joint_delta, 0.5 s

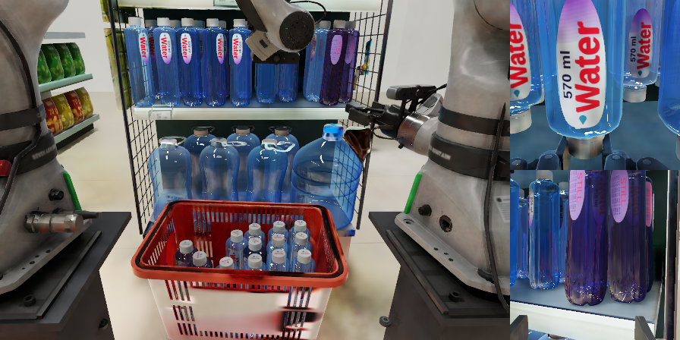R joints 75 -66 -132 -157 99 128 149, 442 -311 559, 91 39 11, 39 -92 0, 89. L joints -4 25 -52 -128 130 90 41, 567 -64 777, 99 9 10, -9 100 2, 30. Camera -424 -1 735, 92 -3 -39, -3 -100 1

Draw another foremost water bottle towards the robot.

R500500500500500500500499 L491490496472487467473470
